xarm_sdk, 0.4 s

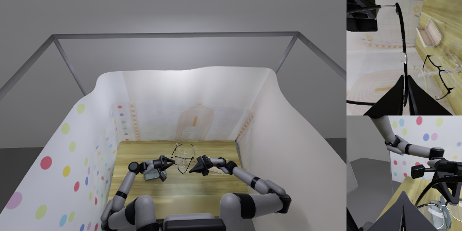R 310 -50 322, -36 93 -4, 93 36 0, 0. L 399 50 256, 21 -95 -24, -8 23 -97, 6. Camera -49 69 1277, 64 -2 -77, -3 -100 1
right.set_servo_cartesian([310.4, -50.0, 321.8, 176.5, -87.5, 114.8])
right.set_gripper_position(0)
left.set_servo_cartesian([398.9, 49.9, 256.1, -104.1, -1.5, -167.3])
left.set_gripper_position(55)

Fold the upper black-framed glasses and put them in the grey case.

right.set_servo_cartesian([310.0, -52.1, 319.1, 186.0, -86.1, 104.6])
left.set_servo_cartesian([399.9, 48.0, 263.4, -103.9, -0.5, -167.5])
left.set_gripper_position(0)
